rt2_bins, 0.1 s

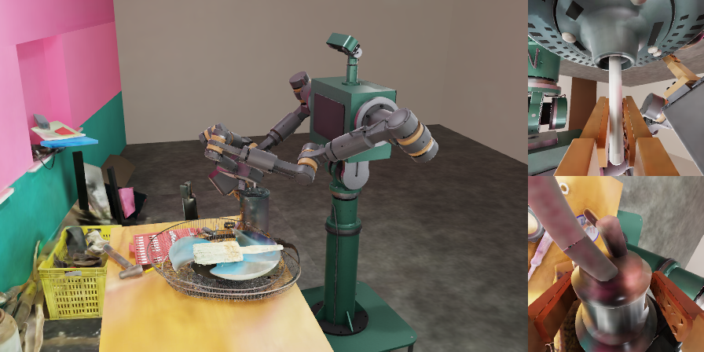R 360 -144 139, -53 2 -84, -84 -12 53, 48. L 344 -67 225, -69 -48 -55, 57 -82 -1, 7. Camera 942 1678 911, -32 -88 -34, -94 34 0

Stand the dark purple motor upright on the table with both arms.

0 128 128 126 129 129 128 233 128 128 127 129 128 128 255
